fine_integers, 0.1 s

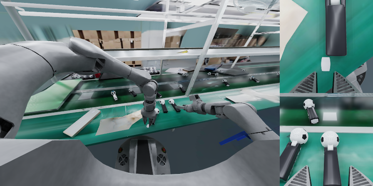R 316 -357 87, 75 17 -64, 22 -98 0, 70. L 155 -38 47, 0 0 -100, -46 -89 0, 29. Base. Camera -233 23 600, 84 0 -55, 0 -100 0
31606,-35731,8666,-27502,-3000,-12822,7046,15550,-3765,4741,-30516,7440,-38,2896,0,0,0

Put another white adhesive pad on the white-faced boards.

31610,-35747,8660,-27505,-3003,-12819,7030,16049,-4044,4613,-30583,7299,-112,3058,0,2,0
